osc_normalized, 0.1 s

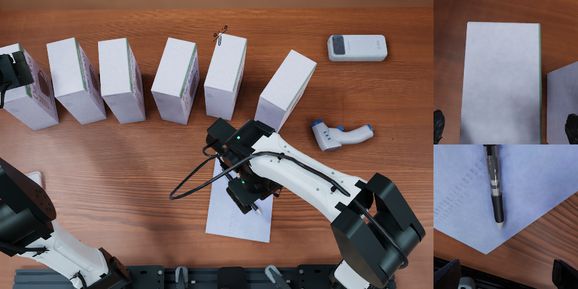R 180 -65 85, -21 -16 -96, 57 -82 2, 69. L 435 489 192, 52 14 -84, 29 -96 1, 94. Camera 33 26 911, 31 0 -95, -1 -100 -1

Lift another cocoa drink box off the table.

[0.024, -0.098, 0.002, -0.021, -0.035, -0.183, -0.48, 0.008, -0.063, 0.020, 0.001, 0.008, -0.002, -1.00]
